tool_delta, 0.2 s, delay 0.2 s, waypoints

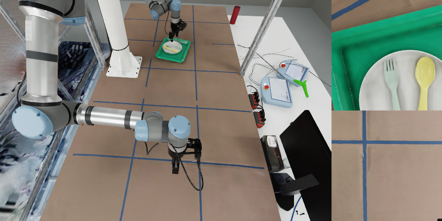R 48 812 261, -1 100 -8, -6 -8 -99, 87. L 83 912 1431, 1 100 5, -54 4 -84, 87. Camera 1001, 0 82 57, 100 0 0

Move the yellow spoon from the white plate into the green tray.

L490562504496502501500
